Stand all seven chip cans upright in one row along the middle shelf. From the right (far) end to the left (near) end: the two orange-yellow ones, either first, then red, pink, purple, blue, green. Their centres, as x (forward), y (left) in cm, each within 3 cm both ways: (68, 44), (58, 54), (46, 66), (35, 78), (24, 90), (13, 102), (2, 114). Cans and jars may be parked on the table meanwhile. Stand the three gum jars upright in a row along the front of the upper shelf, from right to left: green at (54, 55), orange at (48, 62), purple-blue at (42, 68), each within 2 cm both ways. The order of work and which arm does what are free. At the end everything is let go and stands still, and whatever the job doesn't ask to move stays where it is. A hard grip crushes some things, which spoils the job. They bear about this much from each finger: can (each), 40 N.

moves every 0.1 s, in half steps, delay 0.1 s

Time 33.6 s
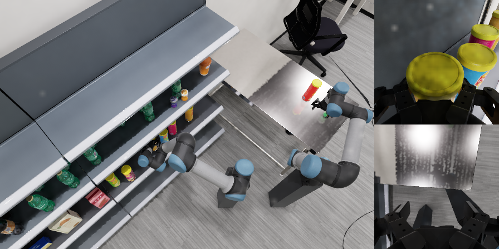C562 R712882471501600501576499435085 L429973470508550586600499491064

L498490501
L496490501
L496494501
L498496501
hold
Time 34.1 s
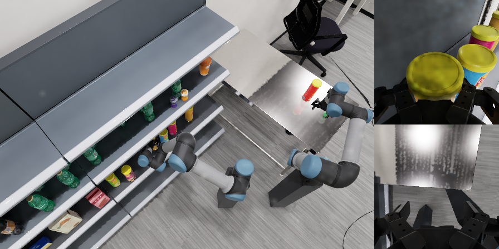C562 R712882471501600501576499435085 L429972470508550586600499491064

hold
hold
hold
L524496474501496502490
L546492451501492502490
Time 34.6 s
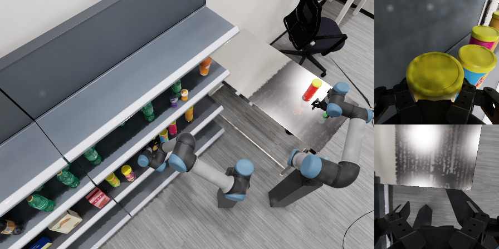C562 R712882471501600501576499435085 L431972468507550586600500492064

L586488423500484500490
L608486417500478500490
L631488450499472498490
L635488493500472500490
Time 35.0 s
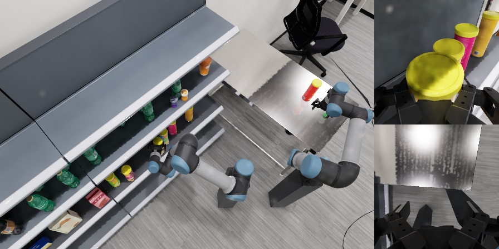C562 R712882471501600501576499435085 L448970456496550587600501504064

L631494552499474498490
L624496583500476500490
L614500607499478498490
L614504607499480498490
